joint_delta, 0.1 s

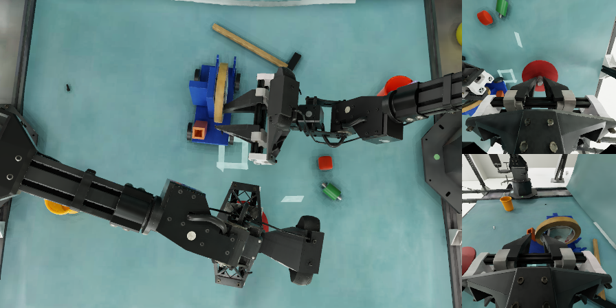R joints -7 16 44 -2 -41 0, 58 14 92, 10 93 -34, 99 -10 1, 25. L joints -18 30 -13 8 69 -12, -132 -16 84, 11 -9 -99, -98 16 -12, 15. Camera -151 8 782, 21 -1 -98, 1 -100 1

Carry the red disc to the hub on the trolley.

R500500500499500500499 L488388642563401454485
